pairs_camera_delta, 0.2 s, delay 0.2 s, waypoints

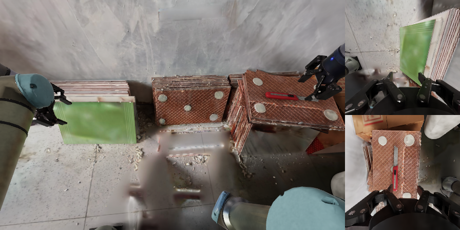R 485 -92 583, -4 44 90, -8 90 -44, 77. L -404 -7 607, 27 40 87, -3 -91 42, 79. Camera 869, 4 -50 -87

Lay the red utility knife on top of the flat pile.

R: position x=-3 y=+1 z=-12 rotation rx=+0.1 ry=+0.2 rz=+0.0 grip=+3 | L: position x=+0 y=+0 z=+1 rotation rx=+0.1 ry=+0.0 rz=+0.0 grip=+1
